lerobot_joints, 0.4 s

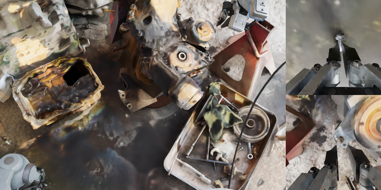R joints -130 -52 41 57 -7 46 -2, 610 -446 353, 23 18 -96, 44 86 27, 17. L joints 46 -50 17 -74 -133 3 -63, 368 303 21, 0 0 -100, 88 -47 0, 6. Camera 104 6 1195, 38 -13 -92, -33 -94 0
{"right_j1.pos": -130.4, "right_j2.pos": -52.1, "right_j3.pos": 41.0, "right_j4.pos": 56.9, "right_j5.pos": -7.2, "right_j6.pos": 46.5, "right_j7.pos": -2.2, "right_grip.pos": 17, "left_j1.pos": 45.6, "left_j2.pos": -49.6, "left_j3.pos": 16.7, "left_j4.pos": -74.4, "left_j5.pos": -132.7, "left_j6.pos": 3.5, "left_j7.pos": -62.9, "left_grip.pos": 6}

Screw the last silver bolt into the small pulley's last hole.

{"right_j1.pos": -127.5, "right_j2.pos": -55.4, "right_j3.pos": 33.2, "right_j4.pos": 58.5, "right_j5.pos": -4.7, "right_j6.pos": 46.6, "right_j7.pos": 2.6, "right_grip.pos": 16, "left_j1.pos": 45.6, "left_j2.pos": -49.6, "left_j3.pos": 16.7, "left_j4.pos": -74.4, "left_j5.pos": -132.7, "left_j6.pos": 3.5, "left_j7.pos": -62.9, "left_grip.pos": 0}
